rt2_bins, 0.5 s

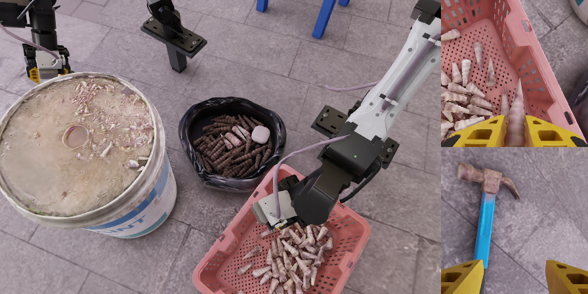R 357 -453 187, 50 9 -86, 80 -43 42, 47. L 315 252 187, 44 -30 -85, -44 -89 8, 14. Camera 512 262 845, -36 -28 -89, -59 81 -1

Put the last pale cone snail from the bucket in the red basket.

0 128 128 128 128 128 128 125 112 133 60 128 146 132 235
